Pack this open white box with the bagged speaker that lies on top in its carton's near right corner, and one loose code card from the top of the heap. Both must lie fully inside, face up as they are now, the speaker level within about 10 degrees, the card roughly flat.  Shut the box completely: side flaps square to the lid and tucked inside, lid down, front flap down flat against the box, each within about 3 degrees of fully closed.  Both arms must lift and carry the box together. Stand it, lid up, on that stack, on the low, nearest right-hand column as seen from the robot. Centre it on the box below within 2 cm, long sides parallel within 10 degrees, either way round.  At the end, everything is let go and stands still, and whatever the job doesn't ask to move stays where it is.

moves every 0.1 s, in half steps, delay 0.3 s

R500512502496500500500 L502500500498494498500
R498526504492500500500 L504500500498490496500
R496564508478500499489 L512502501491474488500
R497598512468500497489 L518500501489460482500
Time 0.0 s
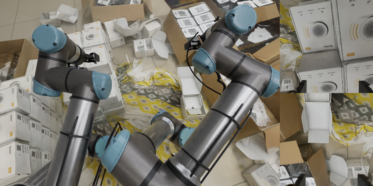C562 R563636379497586550400502492087 L431641365494588546401499490087

R493638516454502496479 L526502503483444477493
R493666520444502497479 L532502503481432471493
R491688522436502495477 L536502502478424467489
R489700525432502495479 L538502504476418465489
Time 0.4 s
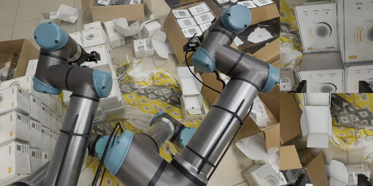C562 R562642380497590544400501492082 L432641365494590543402503481087

R489706525430502495476 L540504504476416465490
R487708525428500495478 L540504504474414465493
R489696523432500495479 L542504504474414463492
R489684521436500495481 L542502502474414463494
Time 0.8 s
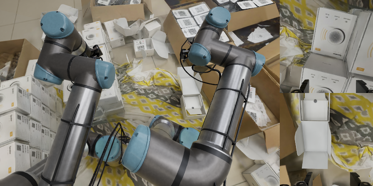C562 R562663383499598520400500492062 L436642366494594533413512452079

R491644516450500496487 L542502502474414463492
R493612512460500498489 L542502502474414463493
R494572508474500497495 L542502504474412463491
R498544506484500499500 L542502504474412463493
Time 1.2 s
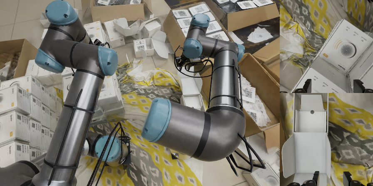C562 R560690386501599488400500493038 L442642366500598520442517420072

R498524504492500498500 L542502504474412463491
R500512502 L542502504474414463493
R500504502 L538502504476418465493
L536502504476424467494
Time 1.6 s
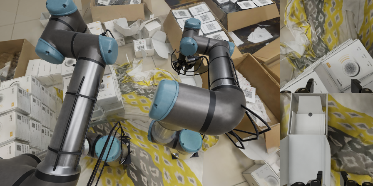C562 R560698387502598478400500493033 L446643366508599512472514405065

L528500505483440475495
L522500505485452481500
L514498503491470488500
L508498504496482492500
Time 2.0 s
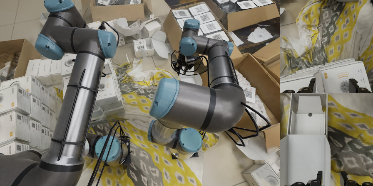C562 R559699387502597477400500493033 L451643367519598507507506400058

L504498502498490496500
hold
hold
hold
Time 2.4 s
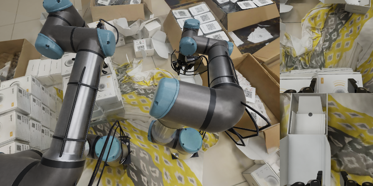C562 R560699387502597477400500493033 L453643367524597506523500403056

hold
R500508498
R500514496
R502532492
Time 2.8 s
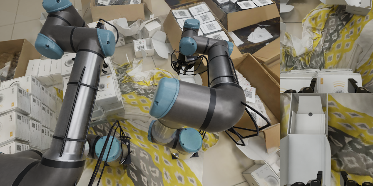C562 R560699387502597477400500493033 L453643367525597506524500403056

R501550488
R503566484
R503580482498502500500
R503576482
R503570482
R503550488498500500466
